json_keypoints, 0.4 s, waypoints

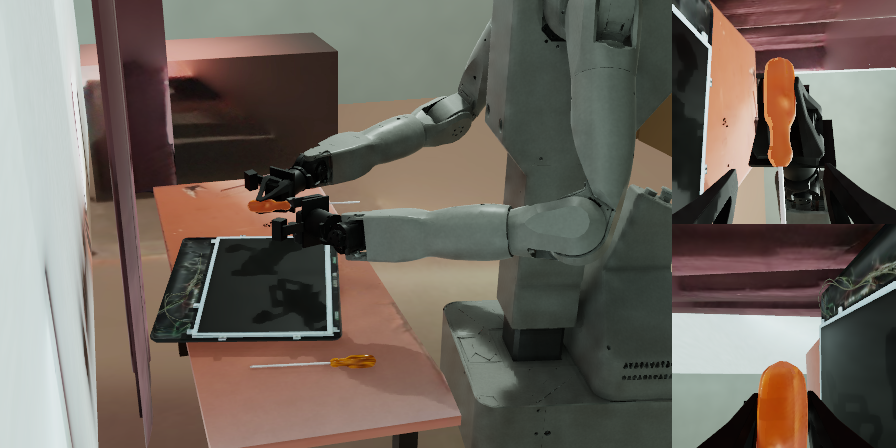R 661 47 163, 56 82 -8, 0 -10 -99, 29. L 592 107 168, 54 -84 -8, 0 -10 100, 52. Base. Camera 606 1826 877, -6 -92 -39, -100 6 0
{"right": {"points": [593.7, -51.9, 172.8, 660.7, 49.6, 187.2, 660.9, 44.5, 138.2]}, "left": {"points": [527.2, 207.8, 177.8, 591.4, 103.5, 204.0, 591.6, 110.5, 132.2]}, "base": [0.0, 0.0, 0.000]}

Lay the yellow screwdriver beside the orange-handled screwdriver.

{"right": {"points": [593.7, -51.9, 172.8, 660.8, 48.1, 172.7, 660.9, 46.0, 152.8]}, "left": {"points": [545.5, 160.7, 172.0, 610.2, 57.0, 200.4, 609.9, 62.8, 127.3]}, "base": [-0.1, 0.0, 0.000]}
